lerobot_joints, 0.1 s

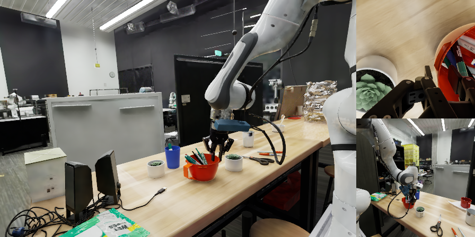R joints 30 -6 -39 -151 5 151 14, 441 -51 74, 6 11 -99, 48 87 12, 30. Camera -23 545 351, 76 -64 -13, -65 -76 -5
{"j1.pos": 29.8, "j2.pos": -6.2, "j3.pos": -39.2, "j4.pos": -150.5, "j5.pos": 5.5, "j6.pos": 151.1, "j7.pos": 13.8, "grip.pos": 34}

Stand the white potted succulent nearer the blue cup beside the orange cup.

{"j1.pos": 30.1, "j2.pos": -6.2, "j3.pos": -39.5, "j4.pos": -150.5, "j5.pos": 5.5, "j6.pos": 151.1, "j7.pos": 13.8, "grip.pos": 34}
